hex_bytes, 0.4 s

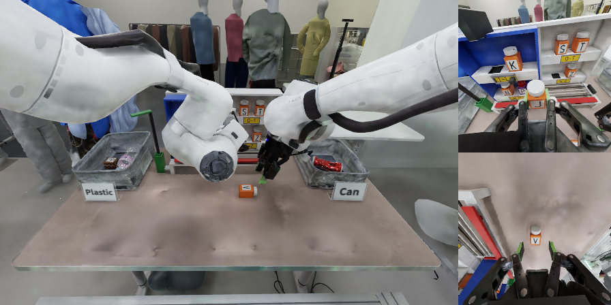R 124 464 551, -26 97 -1, 10 2 -100, 63. L -25 358 634, -3 34 94, 100 0 3, 39. Camera 561, 1 55 83, 100 -2 0

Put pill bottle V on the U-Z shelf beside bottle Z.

73F7F39017F57078B346D95659876B800800800FFF
